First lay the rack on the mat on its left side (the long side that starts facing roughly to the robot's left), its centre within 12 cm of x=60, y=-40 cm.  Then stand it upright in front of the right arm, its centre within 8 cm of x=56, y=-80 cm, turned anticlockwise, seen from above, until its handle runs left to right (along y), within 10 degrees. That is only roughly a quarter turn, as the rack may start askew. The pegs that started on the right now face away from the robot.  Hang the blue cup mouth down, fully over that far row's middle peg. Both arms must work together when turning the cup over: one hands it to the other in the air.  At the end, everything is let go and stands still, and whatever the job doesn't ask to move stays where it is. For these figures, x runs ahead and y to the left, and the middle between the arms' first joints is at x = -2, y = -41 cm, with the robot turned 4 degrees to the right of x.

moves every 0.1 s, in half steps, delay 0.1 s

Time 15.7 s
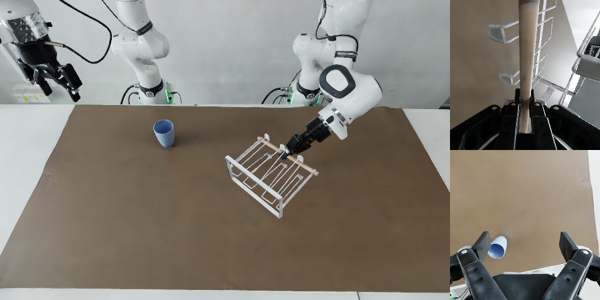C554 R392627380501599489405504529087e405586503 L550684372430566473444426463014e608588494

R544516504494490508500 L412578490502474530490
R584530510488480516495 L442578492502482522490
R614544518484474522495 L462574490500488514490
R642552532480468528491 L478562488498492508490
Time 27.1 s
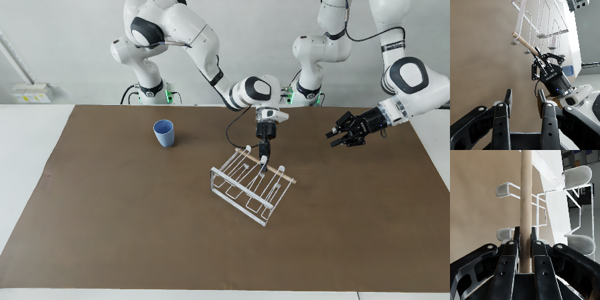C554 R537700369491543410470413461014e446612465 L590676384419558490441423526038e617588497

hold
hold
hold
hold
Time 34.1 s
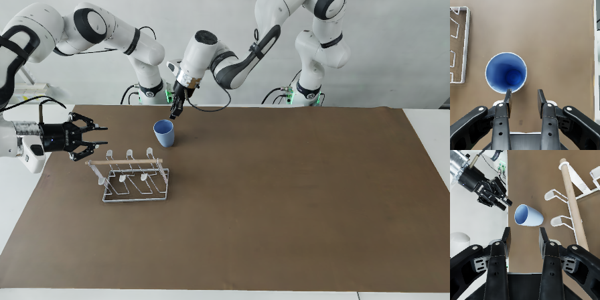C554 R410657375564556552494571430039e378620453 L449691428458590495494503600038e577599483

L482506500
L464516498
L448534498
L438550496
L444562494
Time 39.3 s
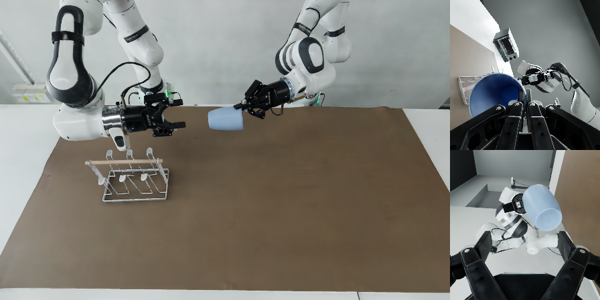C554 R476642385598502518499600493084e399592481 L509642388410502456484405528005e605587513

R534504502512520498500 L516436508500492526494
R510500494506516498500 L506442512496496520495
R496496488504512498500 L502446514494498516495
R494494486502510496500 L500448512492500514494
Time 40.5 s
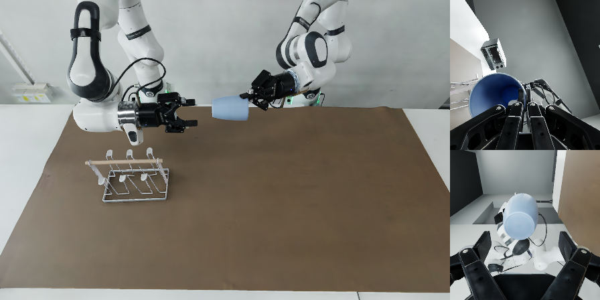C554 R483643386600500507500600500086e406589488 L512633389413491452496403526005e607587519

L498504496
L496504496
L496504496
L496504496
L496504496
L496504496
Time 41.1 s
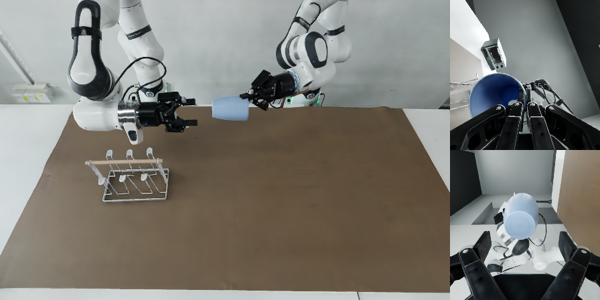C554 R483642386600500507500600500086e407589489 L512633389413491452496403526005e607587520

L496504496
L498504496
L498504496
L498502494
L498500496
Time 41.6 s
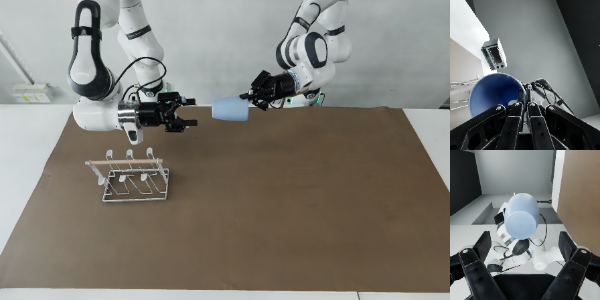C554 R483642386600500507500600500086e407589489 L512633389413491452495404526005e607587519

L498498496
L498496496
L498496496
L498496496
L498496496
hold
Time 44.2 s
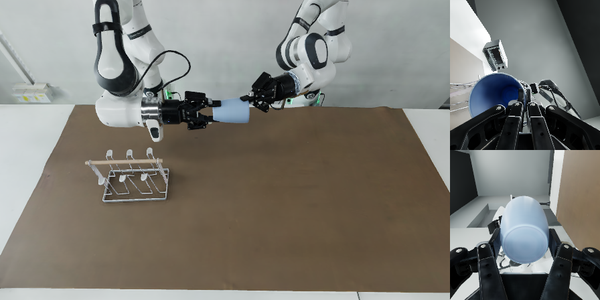C554 R499642387600503506497600500062e411589490 L513634387413492451495403525005e606587518

R504506508500498504460 L494496508
R504506508 L494496508
R504508508 L494498508
R504508508 L492498508
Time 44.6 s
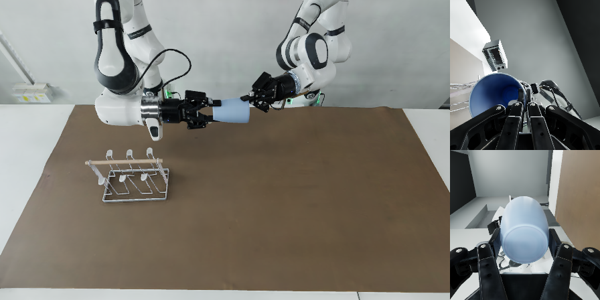C554 R499641386600504505495600500062e411589491 L513634387413492451495403525005e606587518

R504508508 L492498508
R504508508 L492498508500502500527
R504508508 L492498508500502500527
R504508508 L492498508500502500527
R500506506 L498500504500500500516
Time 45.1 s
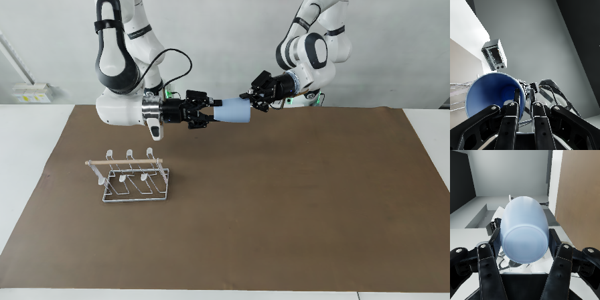C554 R500642387600505506495600500062e412589491 L512633388413491452495403526022e607587518

R490506500 L506502498
R488504498 L510504496
R488502498 L510504496
R488500498 L510504496
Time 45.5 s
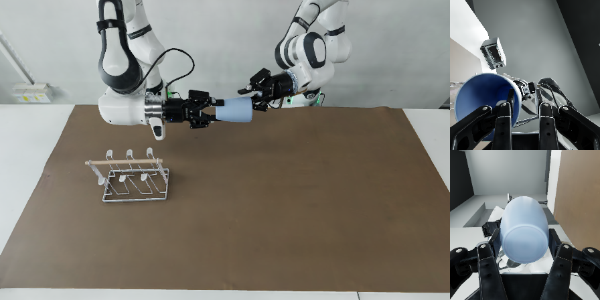C554 R501642388600506507494600500062e412589491 L511633389413491452496404526032e607587518

R492500498 L510504496
R496498500 L508504498
R498498502 L504504500
R500498504 L502504504
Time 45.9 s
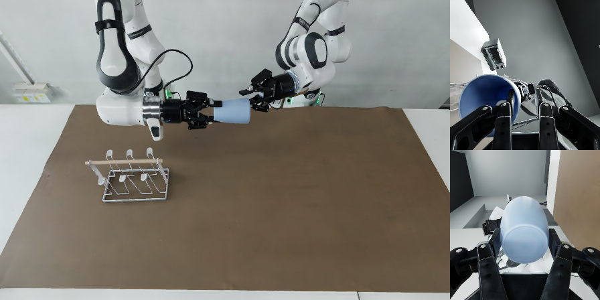C554 R500643387600506506494600500062e412589491 L512633388413491452495404526032e607587518

R480494502500500502490 L522504506
R458492500498500508490 L546504506
R420488490498500522490 L586504512
R392484482498500534490 L620500522
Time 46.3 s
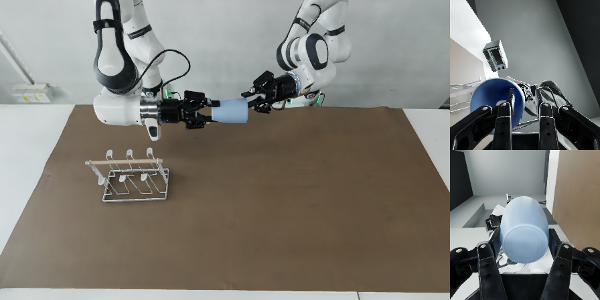C554 R497643387599508506492600500062e411589491 L515634387414492450495403525032e607587519

R386480464496502548490 L636500534
R392478452494502556490 L636500544502506500500
R404478442494502560490 L606498548502508500500
R412480436494500560490 L578498546502508500500
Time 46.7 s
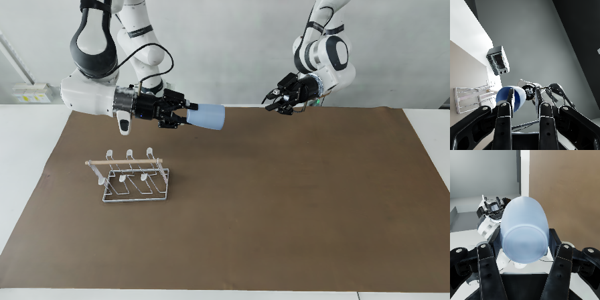C554 R480644384596529506471596499062e412588494 L532635387415491449495404526032e609588524

R414484428494502560490 L540496538502508500500
R414486422494502558490 L518498530502508498500
R412492416494500556490 L504498524504508498500
R412496412494498554490 L500498520504508498500
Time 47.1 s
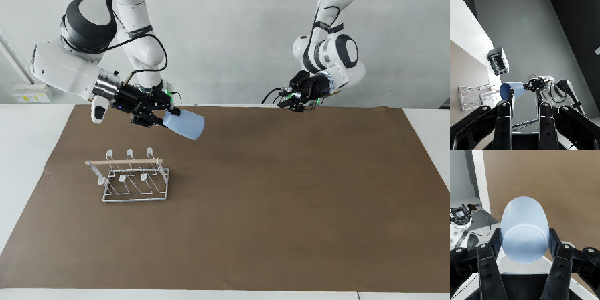C554 R463643378576565505435576498062e411588494 L541635390415490449495404527032e610589529

R414506406494498552490 L500498518504508498500
R418512404494498550490 L500498518502508498500
R418520402494496550490 L502496516502506498500
R416526402494496550490 L502496512
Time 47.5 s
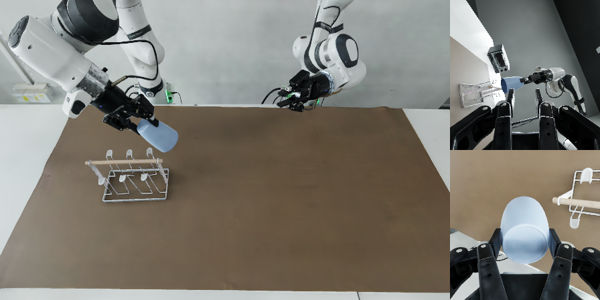C554 R445646370549587503413549497062e406590487 L541635391414491450495404526032e611589530

R416534404496496550490 L500498510
R416540408498496550490 L498500506
R426542414498496544490 L498500504
R436542420498496538490
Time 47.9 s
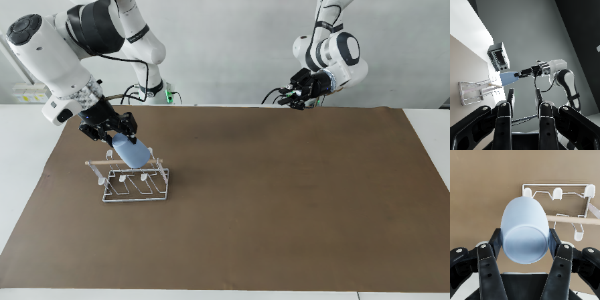C554 R428651360518598501402518496062e403593478 L542635392413492451495403525032e611589531

R458534434498498528490
R474528446498498520490
R496516458500496508490
R508510468
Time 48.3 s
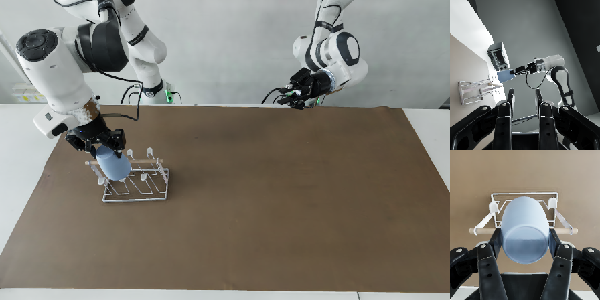C554 R418656353500600501400500497062e402597472 L541635393413492451495403525032e611589532

R516506472
R520506474
R520508474
R522510474
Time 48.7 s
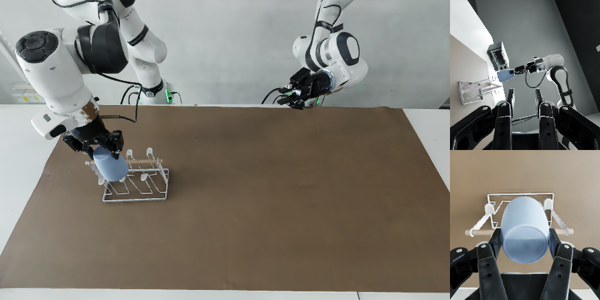C554 R417655353499600501400499496062e401598470 L541635393413492451495403525032e611589532

R520510476
R512508482
R506504490
hold
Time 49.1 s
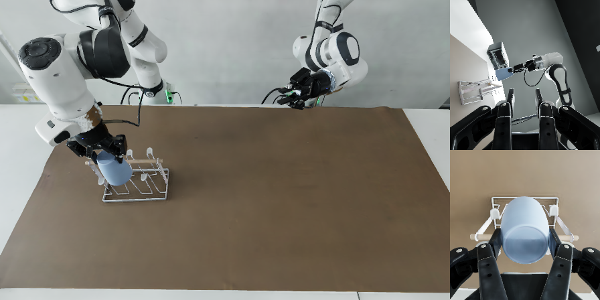C554 R419657350500600501400500495062e401599467 L541635393413492451495403525032e611589532

R498494502
R498492506
R498494506
R500498506
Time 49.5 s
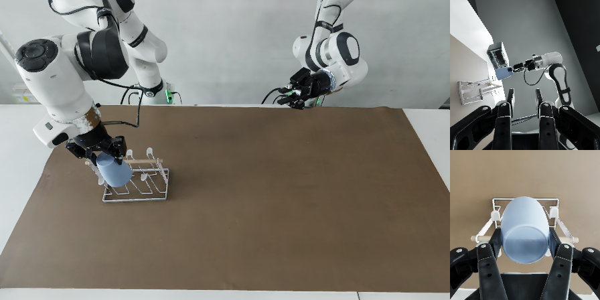C554 R419657349501600501400501495062e401600466 L541635393413492451495403525032e611589532

R500498506
R500500506
R498500506
R498500506
R498500506
R498500506
R498502506
R498502506
R498504504
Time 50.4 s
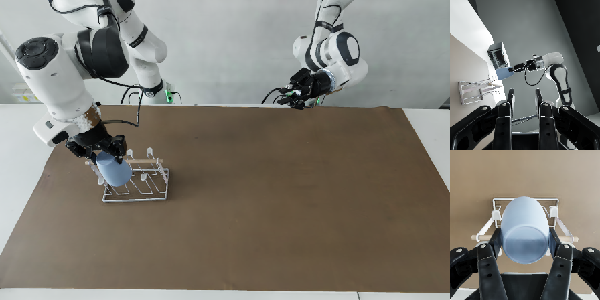C554 R420656349501600501400501495062e401600467 L541635392413492451495403525032e611589532

R498504504
hold
hold
hold
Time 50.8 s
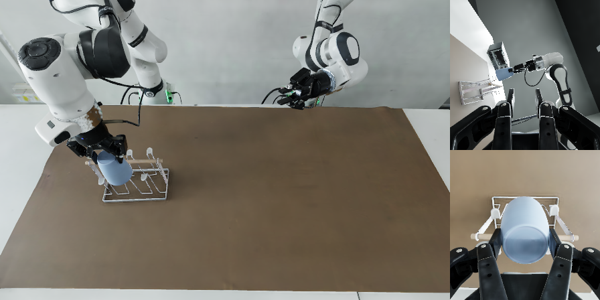C554 R420657350500600501400500494062e401600467 L541635392413492451495403525032e611589532

R498498496
R500498496
R502500496
R502500496
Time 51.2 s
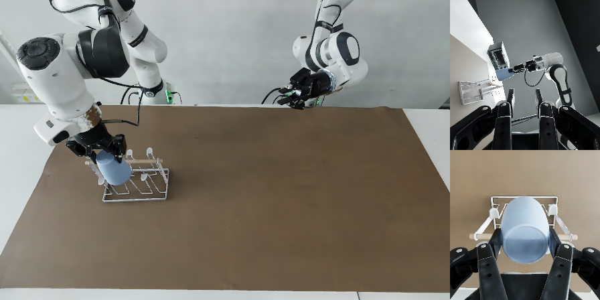C554 R419657350500600501400500495062e401599467 L541635392413492451495403525032e611589532

R502500496
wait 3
R502512498
R502524498
R500536498
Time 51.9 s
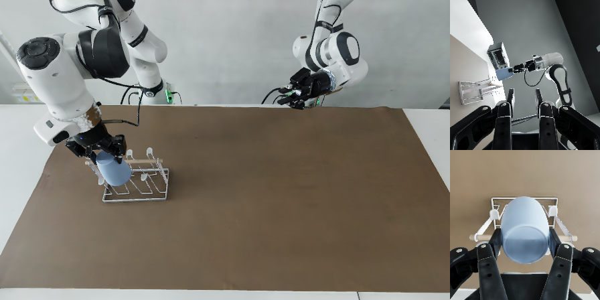C554 R419657350500600500400500495062e401599467 L541635392413492451495403525032e611589532

R500542498
R498542500
R498542500
R500540500
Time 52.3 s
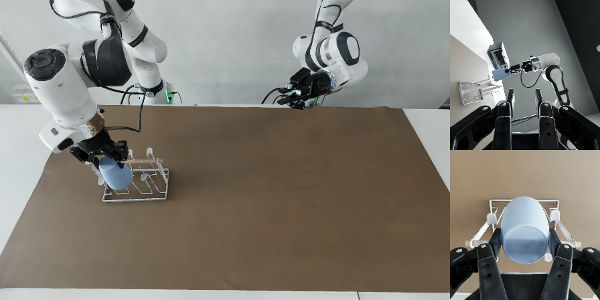C554 R419663349500600500400500494062e401599467 L541635392413492451495403525032e611589532

R500540500
R500544502
R500548502
R500554504
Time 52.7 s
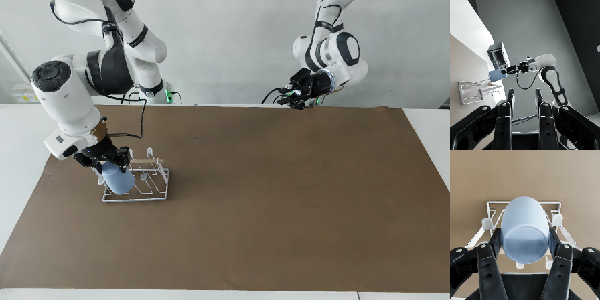C554 R418669349500600500400500494062e400599467 L541635392413492451495403525032e611589531

R500558506
R500558508
R502558510
R502556510
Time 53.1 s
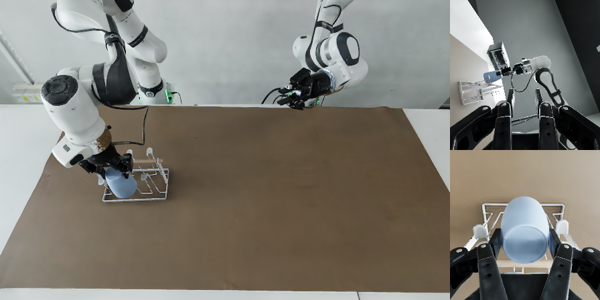C554 R418677349500600501400500494062e400599467 L541635392413492451495403525032e611589531

R502554508
R502548508
R502544506
R504536504
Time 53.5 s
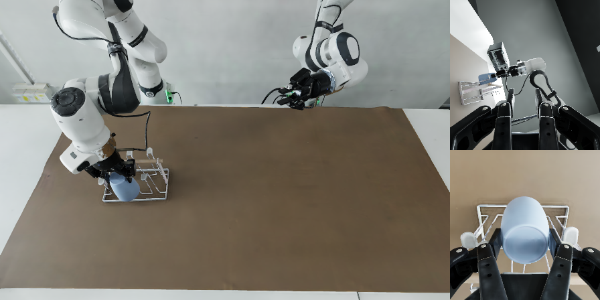C554 R418686350500600501400500494062e400599467 L541635392413492451495403525032e611589531

R504530502
R504520500
R504510498
R504510500
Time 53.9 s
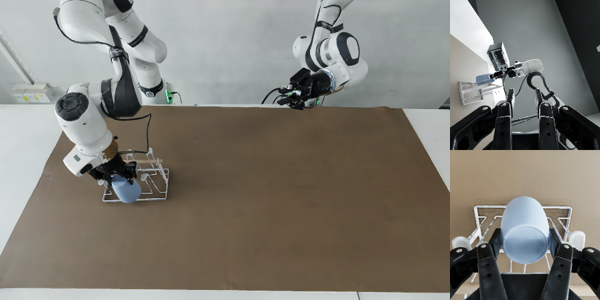C554 R418690351500600500400500494062e399599467 L541635392413492451495403525032e611589531

R504510500
R504510500
R504510500
R504510500
R504510500
R504510500
R504510500
R504510500500502502514
R504510500500502502514
R504510502500502502514
R504508502500502502510
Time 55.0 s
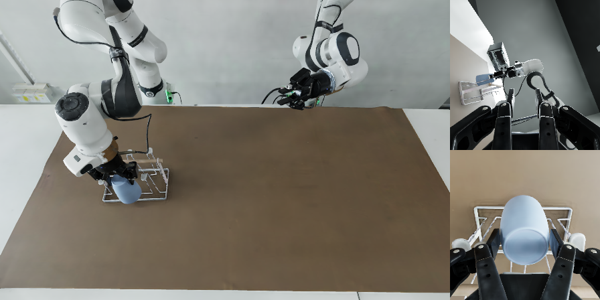C554 R418690351501600500400501494071e399600467 L541635392413492451495403525032e611589531

hold
R500492494
R498490494
R498490494
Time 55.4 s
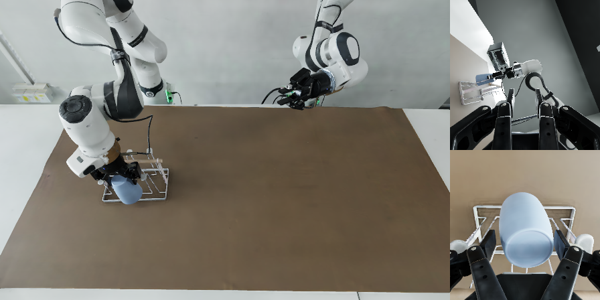C554 R418692352500600500400500494076e399599467 L541635392413492451495403525032e611589531

R498490494
R500492496
R500494496
R500476500
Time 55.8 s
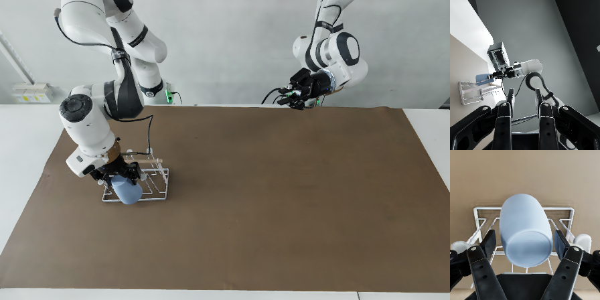C554 R418691351500600500400500495076e400599467 L541635392413492451495403525032e611589531

R498460500
R494428504
R492402508
R476380512
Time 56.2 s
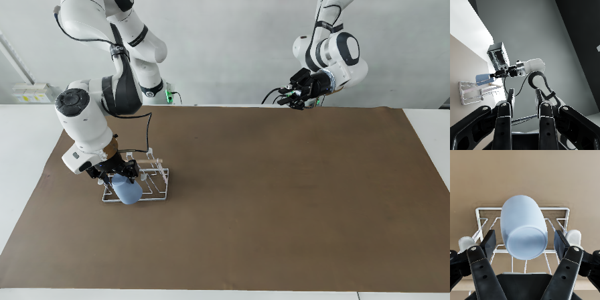C554 R418687350499600499400499495076e400599468 L541635392413492451495403525032e611589531

R464370514504498496500
R456384516504496494500
R454400516504494490500
R464432512504494490500
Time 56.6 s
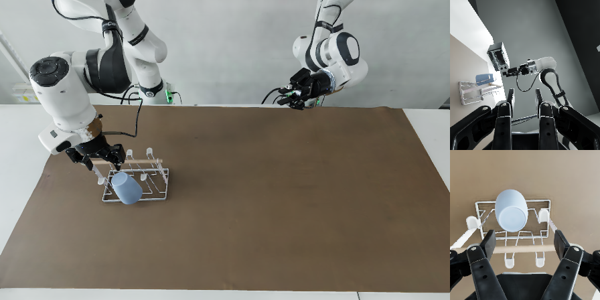C554 R411666351496600498400496498076e401597471 L541635392413492451495403525032e611589531

R474454510506494490500
R490480508506492490500
R500494508506492490500
R508504506504492490500
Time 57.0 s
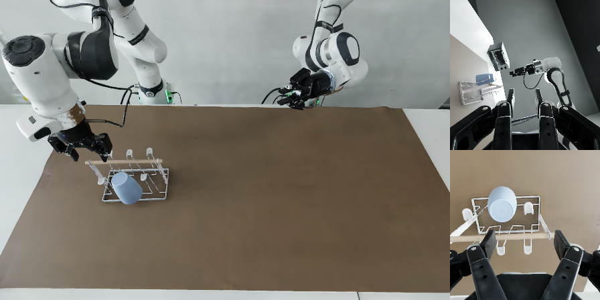C554 R406658352495600498400495498076e401596473 L541635392413492451495403525032e611589531

R508508504504492490500
R508508504504492490500
R508508504504492490500
R506508504504494490500
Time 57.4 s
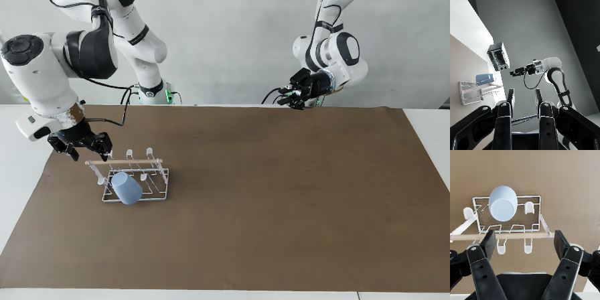C554 R406658352497600499400497497076e401596472 L541635392413492451495403525032e611589531

R502506502504496494500
R502506500
R504504498
R506500496
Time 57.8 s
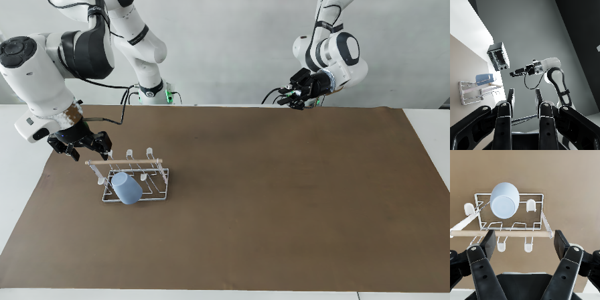C554 R406658353499600501400499495076e400596472 L541635392413492451495403525032e611589531

R506498496
R504496496
R502496498
hold
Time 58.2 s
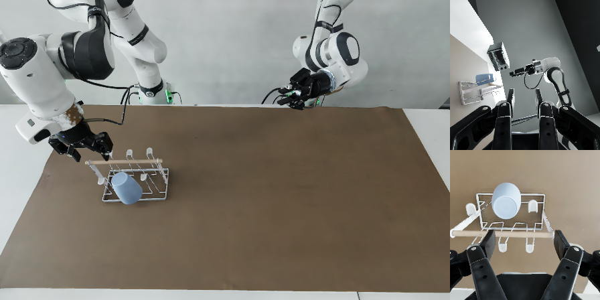C554 R407659353500600501400500494076e400597472 L541635392413492451495403525032e611589531

hold
hold
hold
hold
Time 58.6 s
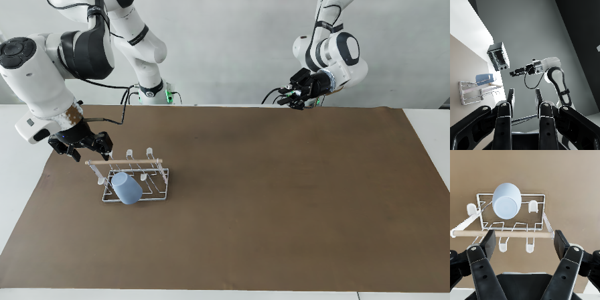C554 R407658352500600501400500494076e400597472 L541635392413492451495403525032e611589531

hold
hold
hold
hold
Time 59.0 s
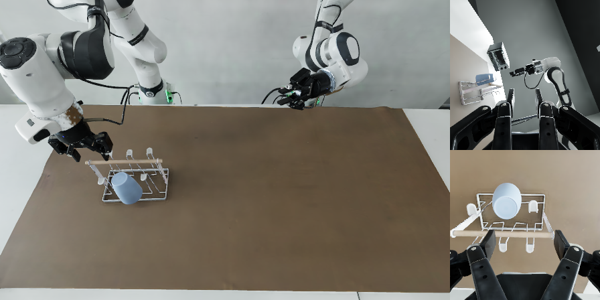C554 R407658352500600501400500494076e400597472 L541635392413492451495403525032e611589531

hold
hold
hold
hold
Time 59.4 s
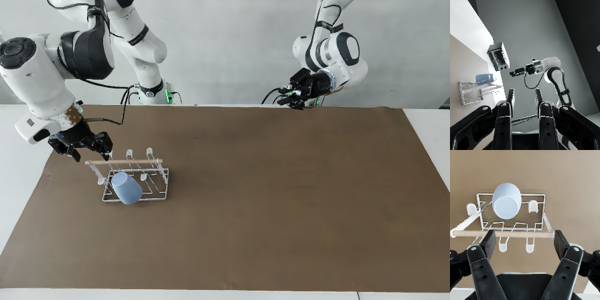C554 R407658352500600501400500494076e400597472 L541635392413492451495403525032e611589531

hold
hold
hold
hold
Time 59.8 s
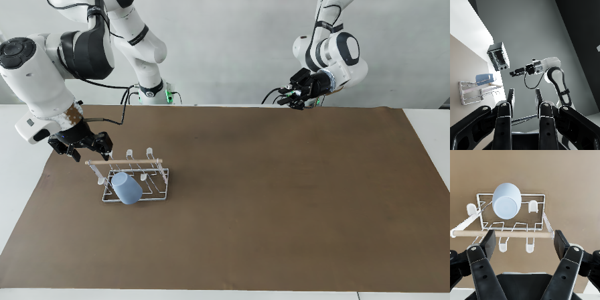C554 R407658352500600501400500494076e400597472 L541635392413492451495403525032e611589531

done
